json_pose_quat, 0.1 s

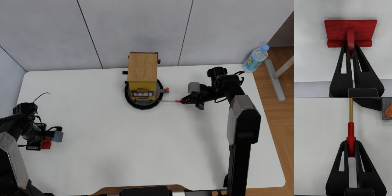R 430 -192 63, 6 77 -64, 100 -9 -1, 13. L 290 438 26, 1 17 -99, -100 8 0, 8. Camera 72 -12 879, 42 -1 -91, -5 -100 -1
{"right": {"position": [0.430, -0.192, 0.063], "rotation": [0.291, -0.668, -0.609, -0.311], "gripper": 0.013}, "left": {"position": [0.290, 0.438, 0.026], "rotation": [0.062, -0.677, 0.731, 0.059], "gripper": 0.008}}

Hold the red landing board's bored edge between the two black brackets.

{"right": {"rotation": [0.291, -0.668, -0.610, -0.311], "gripper": 0.000}, "left": {"position": [0.291, 0.438, 0.042], "rotation": [0.065, -0.677, 0.731, 0.058], "gripper": 0.000}}
